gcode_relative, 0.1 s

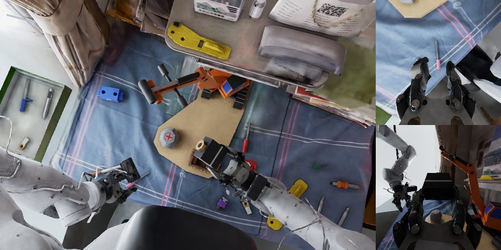R 306 -50 218, 24 80 55, 95 -30 2, 68. L 165 189 59, 33 -40 -85, -72 -69 5, 40. Camera 218 8 1192, 16 4 -99, 27 -96 0

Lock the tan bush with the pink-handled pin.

T1 G91 G1 X-0.4 Y0.3 Z-0.2 A0.0 B0.0 C0.0 S26.2
T2 G91 G1 X-1.4 Y2.5 Z-2.3 A1.0 B0.6 C0.5 S39.2
